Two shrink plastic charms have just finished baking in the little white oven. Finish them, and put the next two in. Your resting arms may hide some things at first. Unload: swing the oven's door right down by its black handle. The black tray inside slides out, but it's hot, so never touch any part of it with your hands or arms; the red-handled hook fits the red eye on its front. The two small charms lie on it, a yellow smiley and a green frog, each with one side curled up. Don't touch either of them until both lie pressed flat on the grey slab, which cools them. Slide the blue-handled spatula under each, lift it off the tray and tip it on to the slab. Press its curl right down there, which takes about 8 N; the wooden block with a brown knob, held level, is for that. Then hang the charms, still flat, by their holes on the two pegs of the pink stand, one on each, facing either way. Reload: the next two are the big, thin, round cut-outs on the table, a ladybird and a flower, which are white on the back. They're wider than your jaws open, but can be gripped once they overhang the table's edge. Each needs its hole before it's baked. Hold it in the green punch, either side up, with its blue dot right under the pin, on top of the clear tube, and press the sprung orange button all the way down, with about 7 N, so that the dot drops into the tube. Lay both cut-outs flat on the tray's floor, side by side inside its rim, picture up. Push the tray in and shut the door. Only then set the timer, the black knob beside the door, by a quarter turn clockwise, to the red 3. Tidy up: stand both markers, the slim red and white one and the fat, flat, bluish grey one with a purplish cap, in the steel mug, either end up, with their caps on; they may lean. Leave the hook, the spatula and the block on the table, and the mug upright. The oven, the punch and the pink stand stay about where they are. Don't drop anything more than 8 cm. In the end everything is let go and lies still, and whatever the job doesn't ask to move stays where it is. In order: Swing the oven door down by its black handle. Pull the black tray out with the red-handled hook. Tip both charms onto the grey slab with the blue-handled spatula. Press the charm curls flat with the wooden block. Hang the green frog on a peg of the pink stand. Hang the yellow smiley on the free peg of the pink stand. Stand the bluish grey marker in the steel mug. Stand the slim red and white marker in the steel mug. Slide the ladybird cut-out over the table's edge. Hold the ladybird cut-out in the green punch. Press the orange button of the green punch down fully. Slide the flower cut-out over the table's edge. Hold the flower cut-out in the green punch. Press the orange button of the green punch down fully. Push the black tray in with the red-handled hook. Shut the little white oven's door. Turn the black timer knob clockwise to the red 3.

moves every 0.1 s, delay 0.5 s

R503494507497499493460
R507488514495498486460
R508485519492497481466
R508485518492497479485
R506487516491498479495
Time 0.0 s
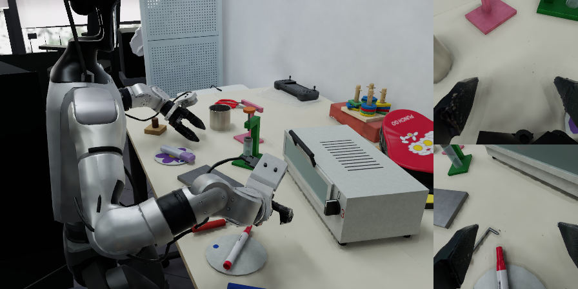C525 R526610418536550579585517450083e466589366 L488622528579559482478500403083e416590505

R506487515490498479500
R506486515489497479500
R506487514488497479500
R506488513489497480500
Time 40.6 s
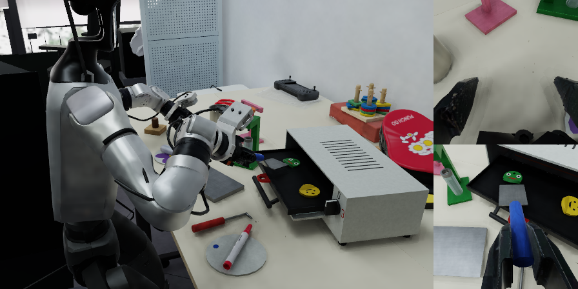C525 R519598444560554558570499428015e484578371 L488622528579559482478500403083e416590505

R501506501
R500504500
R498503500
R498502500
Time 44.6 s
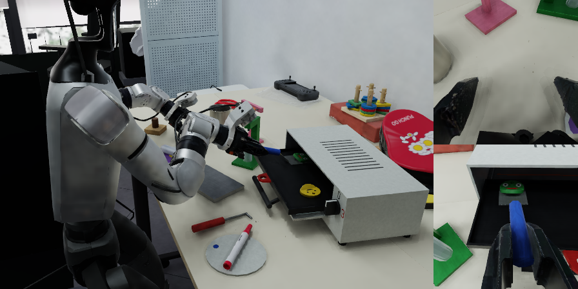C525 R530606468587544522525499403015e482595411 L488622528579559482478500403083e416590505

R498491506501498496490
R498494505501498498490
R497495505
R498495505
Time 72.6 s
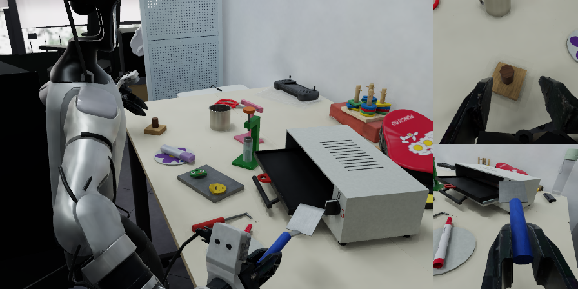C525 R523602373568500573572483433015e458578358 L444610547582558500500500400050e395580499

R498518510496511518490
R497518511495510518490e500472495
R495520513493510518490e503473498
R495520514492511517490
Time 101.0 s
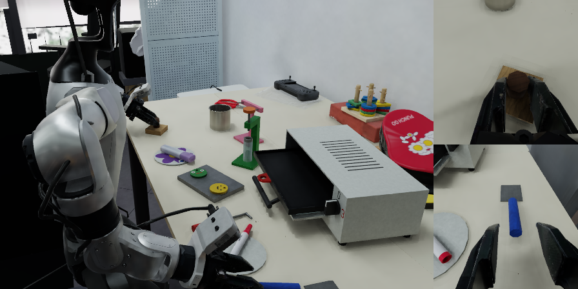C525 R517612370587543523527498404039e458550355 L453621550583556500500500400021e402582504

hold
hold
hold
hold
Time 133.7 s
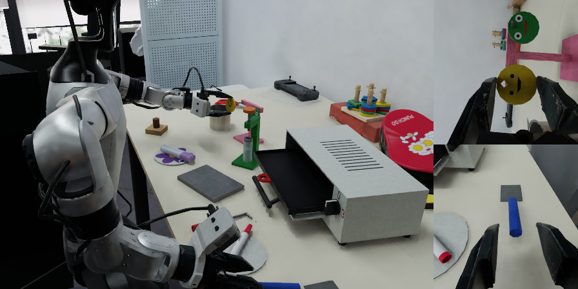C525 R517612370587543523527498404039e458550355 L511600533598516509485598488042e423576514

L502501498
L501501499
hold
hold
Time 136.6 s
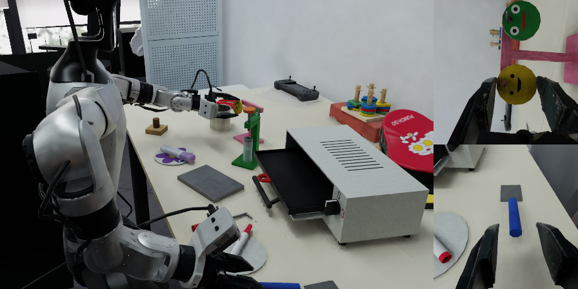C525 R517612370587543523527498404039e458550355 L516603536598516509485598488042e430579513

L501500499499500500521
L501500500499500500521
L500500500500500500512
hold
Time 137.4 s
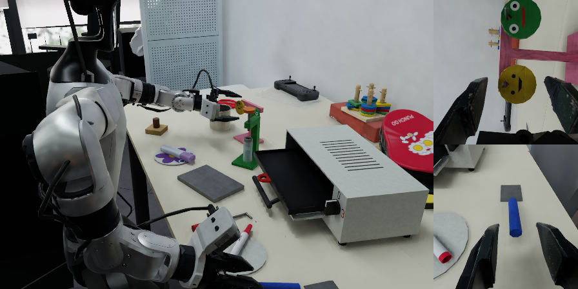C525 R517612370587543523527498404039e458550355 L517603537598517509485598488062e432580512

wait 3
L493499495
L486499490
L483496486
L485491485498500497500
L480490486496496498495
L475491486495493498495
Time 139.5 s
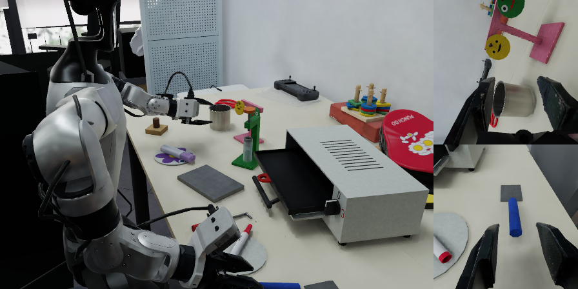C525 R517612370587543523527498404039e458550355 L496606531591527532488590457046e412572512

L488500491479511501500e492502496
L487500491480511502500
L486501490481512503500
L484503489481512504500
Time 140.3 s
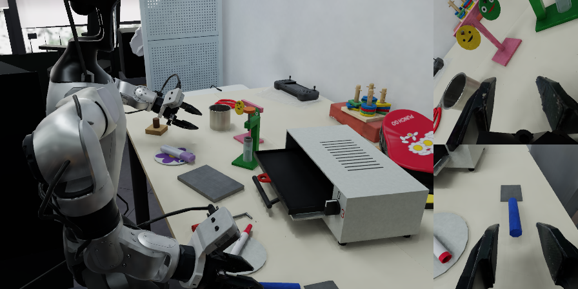C525 R517612370587543523527498404039e458550355 L486610525591541496472554421044e405569510

L477505483485509509500
L477506483486508510500
L479504484488507509500
L485501487491504505500
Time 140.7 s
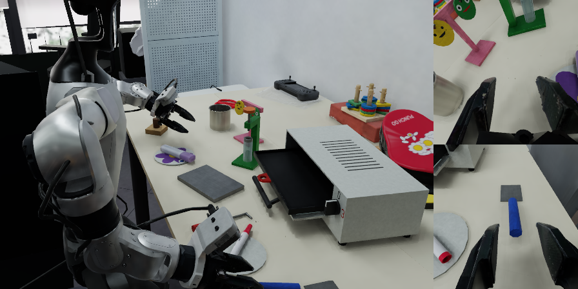C525 R517612370587543523527498404039e458550355 L480612520585546473456534417044e405569510

L486502490494502504500
L489501492496501503500
L493499494497501502500
L494499494497500502500
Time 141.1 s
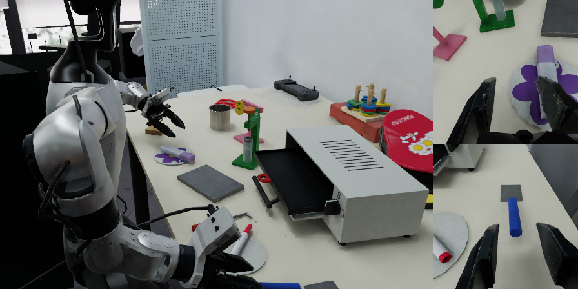C525 R517612370587543523527498404039e458550355 L472614514575549456443514419044e404567510

L494499495497500501500
L493499495497500501500
L494499496497500501500
L495500497497499501500
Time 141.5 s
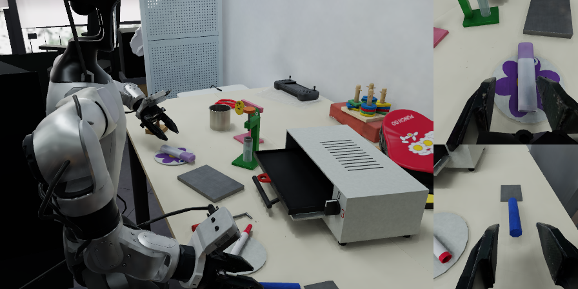C525 R517612370587543523527498404039e458550355 L468615510571550450440506420044e403565510

L498499499
hold
hold
L498500501
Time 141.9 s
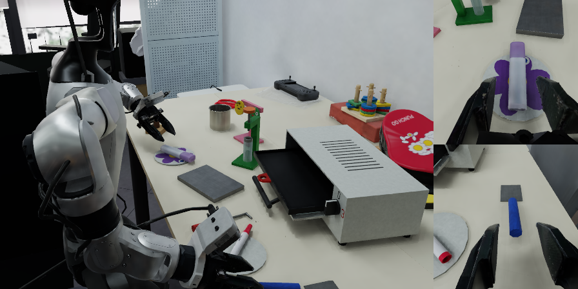C525 R517612370587543523527498404039e458550355 L466615508569551448439502421044e403564509

L498500501
hold
hold
hold
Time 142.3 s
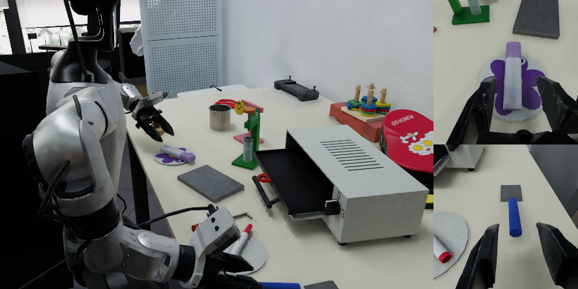C525 R517612370587543523527498404039e458550355 L465615507568551447438500421044e403563509

hold
L505508498500502500500
L509514496
L508520494501504502500
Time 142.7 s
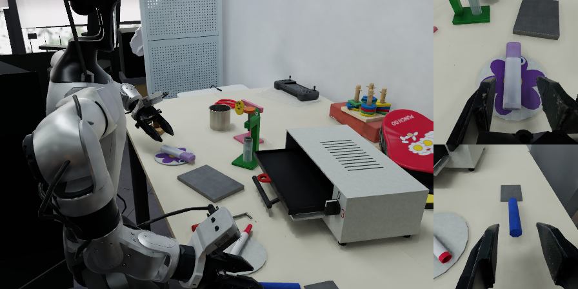C525 R517612370587543523527498404039e458550355 L465615507568550447439500421044e402563509

L502521494500503505500
L500514496501502504500
L497509497500501503500
L498509498
L499510498
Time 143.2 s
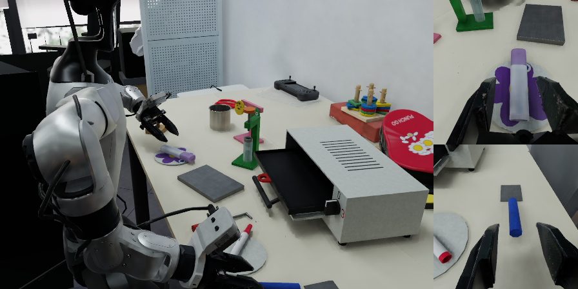C525 R517612370587543523527498404039e458550355 L469616507570547446438502421044e403567509

L499511499
L499511498
L499511498
L499511498
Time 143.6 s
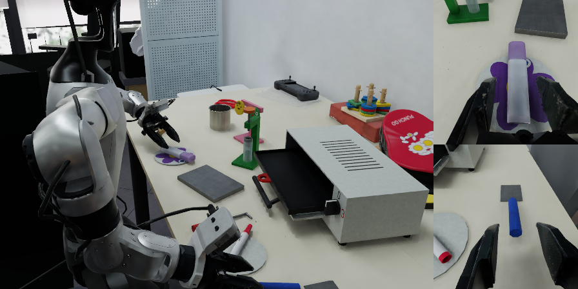C525 R517612370587543523527498404039e458550355 L469620506568549445438500422044e404570509

L499509498
L499506498
L499503498
L500502498
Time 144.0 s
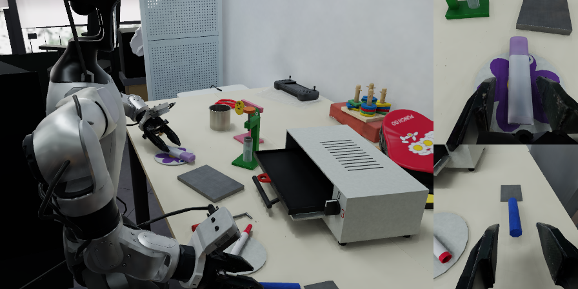C525 R517612370587543523527498404039e458550355 L470623506569548446438500422044e405573509

L500501498
L500501498501502501494
L499501499501501501494
L500501499501501501489
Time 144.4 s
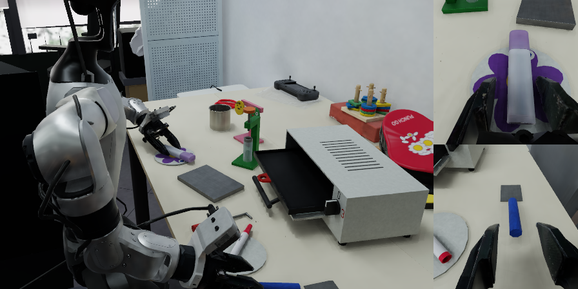C525 R517612370587543523527498404039e458550355 L470625506568549446438499422044e405575509

L500500500501501500489
L499501500500501500489
L500500500500500500489
L500500500500500500489
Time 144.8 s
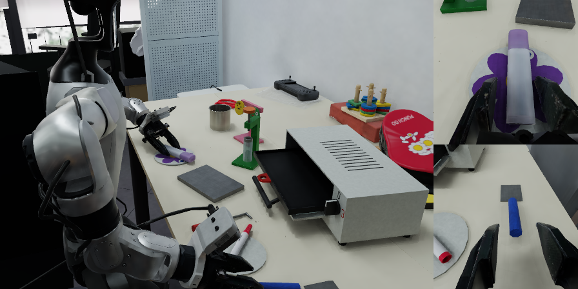C525 R517612370587543523527498404039e458550355 L470625505568549445437499422040e405575509

L500500500500500500489
L500500500500500500494
L500500500500500500494
L500500500500500500494
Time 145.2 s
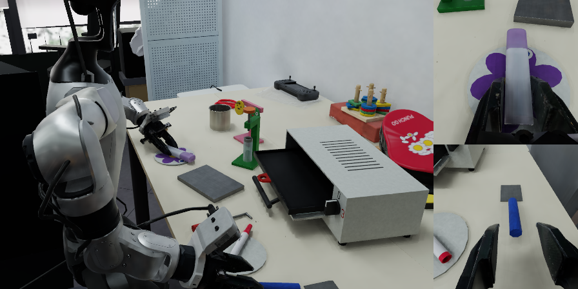C525 R517612370587543523527498404039e458550355 L469625505567550445436500423026e406575509

L500500500500500500504
hold
hold
L503486505506503501500
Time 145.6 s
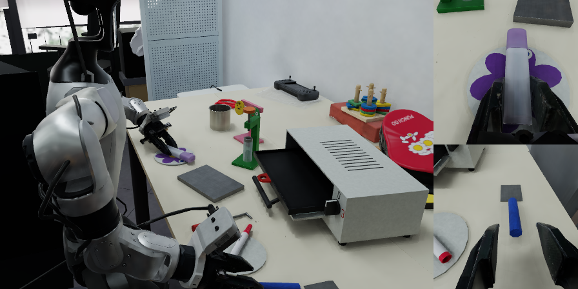C525 R517612370587543523527498404039e458550355 L469625505567550445436500423025e406574509

L507473510511505502500
L514466515516508502500
L520465517517508500500
L519469519518508501500
L517472520519508501500
L516476520519509502500
L515479521519509502500
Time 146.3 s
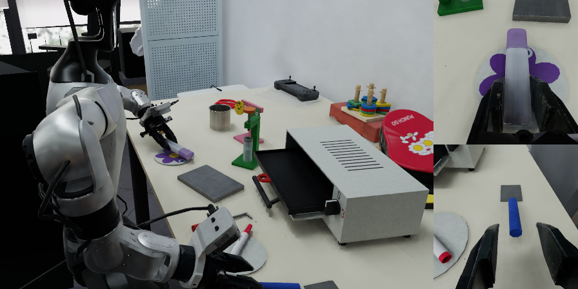C525 R517612370587543523527498404039e458550355 L469621507561558446431505427025e407568511

L512482522520508504500
L509485523521507505500
L509486524522507506500
L510486524522507505500
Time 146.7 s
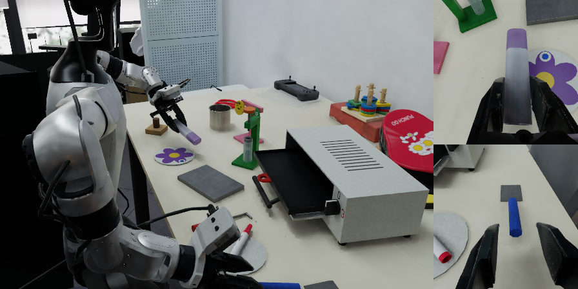C525 R517612370587543523527498404039e458550355 L476610513554570454423519439025e412559513

L509488524521506506500
L508489525521506506500
L509489525521506506500
L509489524521506505500
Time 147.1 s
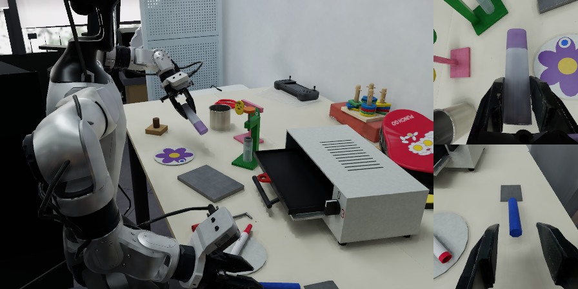C525 R517612370587543523527498404039e458550355 L481603519549580464417530453025e416558514

L509489523521505505500
L509489522520505505500
L510489523521505506500
L511489524522506506500
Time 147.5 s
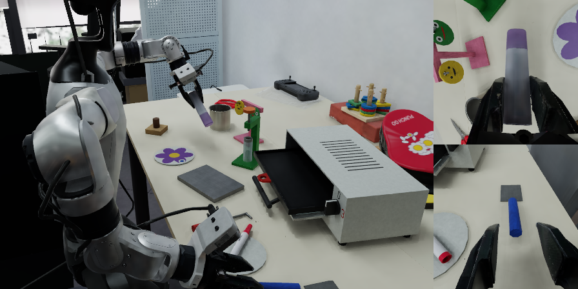C525 R517612370587543523527498404039e458550355 L487597527541590483411536473025e422560516

L510490524523505507500e518491499
L510491522523505507500e516490498
L509493520522505507500
L508496518520505507500
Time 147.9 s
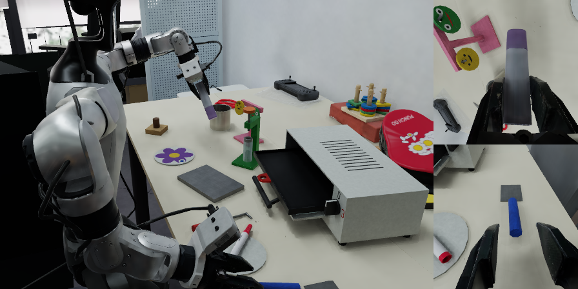C525 R517612370587543523527498404039e458550355 L491593534536593503407536489025e429561516

L506496512513503504500
L505495511513503504500
L506494510513504504500
L508493509514505504500
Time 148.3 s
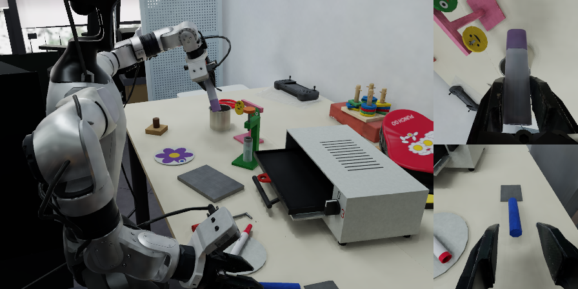C525 R517612370587543523527498404039e458550355 L495589541530592526405530506025e435559516

L507494509516505504500
L506494509518505505500
L506494506514505503500e501494499
L505494506515506503500e500494500
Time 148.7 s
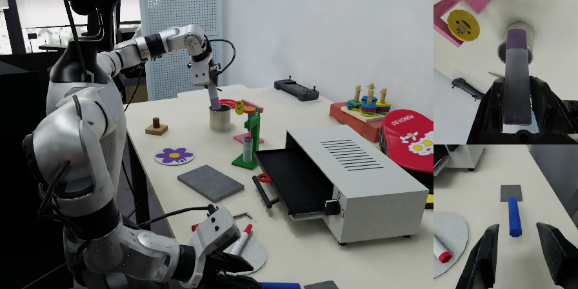C525 R517612370587543523527498404039e458550355 L496589546525588541403520514025e439559515

L504495506516506504500
L504495504512505502500
L504494502507502500500
L504495501503501499500
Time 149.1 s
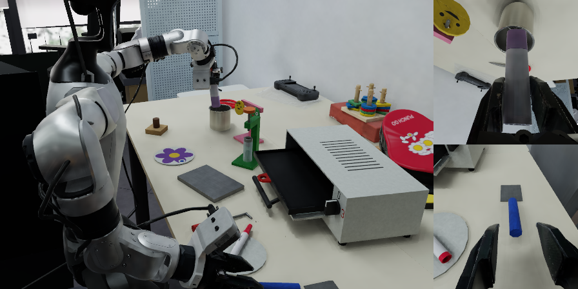C525 R517612370587543523527498404039e458550355 L497589549522582553403511522025e440559515

L503495501
L503495500
L504495500
L503495500
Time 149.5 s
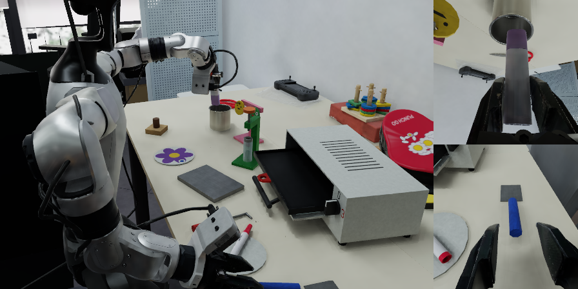C525 R517612370587543523527498404039e458550355 L497589550521573565405501530025e440558515

L502496500
L502497500
L501497500
hold
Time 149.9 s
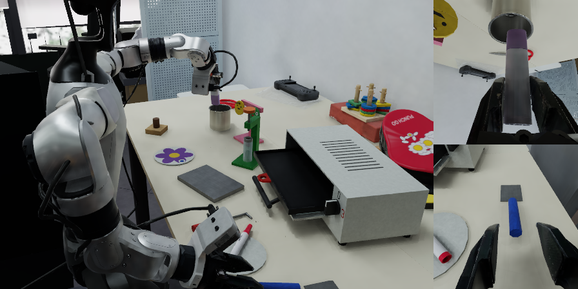C525 R517612370587543523527498404039e458550355 L497589551521573566405501530025e439558515

hold
hold
L501506501
L501512502
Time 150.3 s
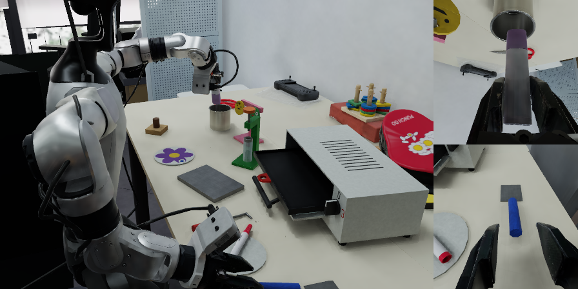C525 R517612370587543523527498404039e458550355 L498588551522572566405501531025e440558515

L502517503
L501518504
L502524506
L502531508
L502534509
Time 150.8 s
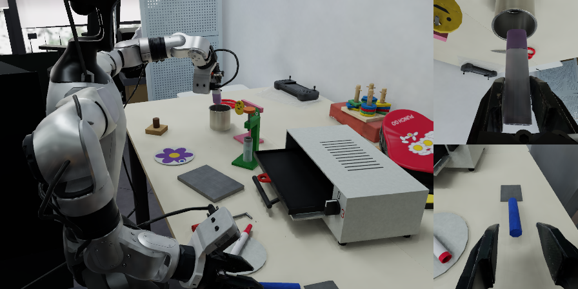C525 R517612370587543523527498404039e458550355 L498588551523572566405502531025e440558515

L502534510
L501525508
L500517507
L498511505
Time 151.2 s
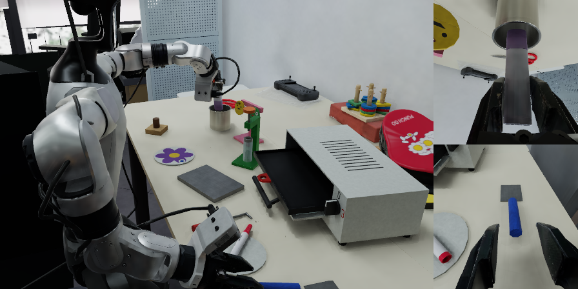C525 R517612370587543523527498404039e458550355 L500595552523572566405502531025e441561515

L498512504
L498509502
L499505501
L498503501
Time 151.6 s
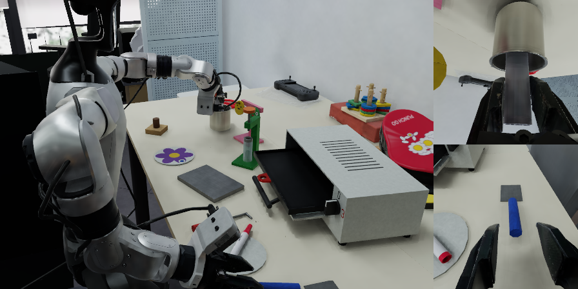C525 R517612370587543523527498404039e458550355 L501605554523572565405503531025e443565514

L498503501
L499503500500501501514
L498503500500501501514
L498503500500500501509
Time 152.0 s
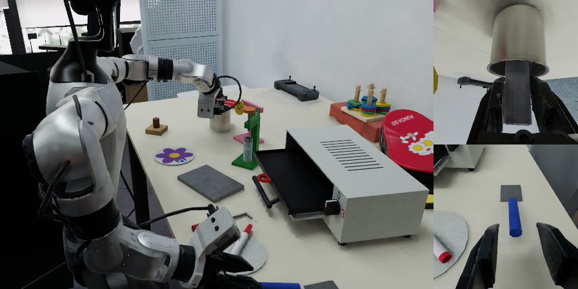C525 R517612370587543523527498404039e458550355 L501608555523572566405503531025e444566514

L498502500
hold
hold
L496494490
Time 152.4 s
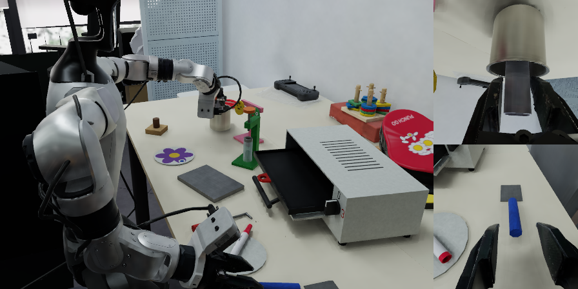C525 R517612370587543523527498404039e458550355 L501608555523572566405503531033e444566514

L493488479
L496490480
L499487477498501498500
L495483477
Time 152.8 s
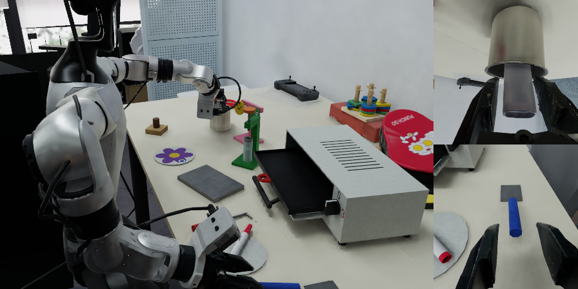C525 R517612370587543523527498404039e458550355 L501609555523572566405502531037e443566514

L493479473
L493479470
L497487479
L499493489
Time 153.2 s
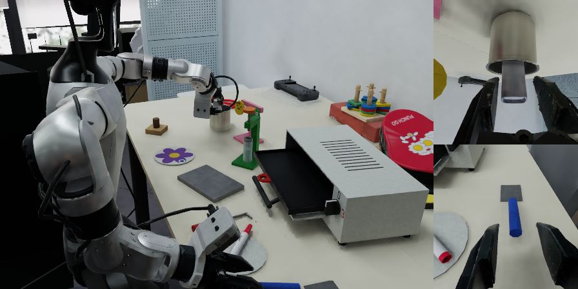C525 R517612370587543523527498404039e458550355 L498606551522571567405500531037e440565515

L500498496
L501499498
hold
hold
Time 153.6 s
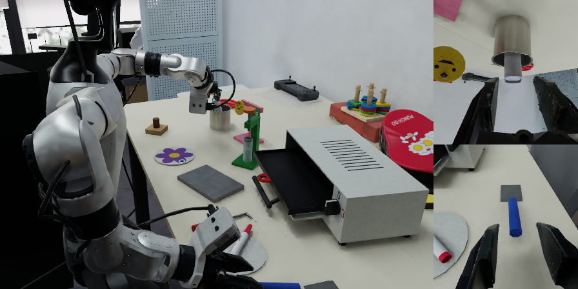C525 R517612370587543523527498404039e458550355 L496600544522571567405501531038e437563516

hold
hold
hold
hold
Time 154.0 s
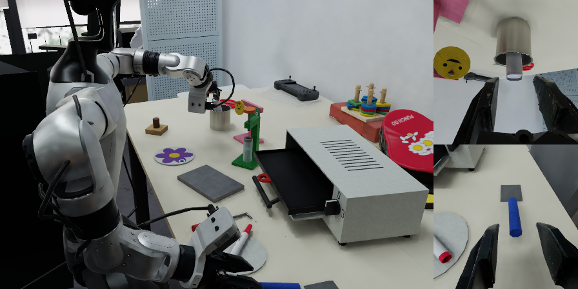C525 R517612370587543523527498404039e458550355 L495598541523571567405501531038e436562516

L498502492491498500514
L497504485483496500514
L495505476478495501507
L495505472477494501500
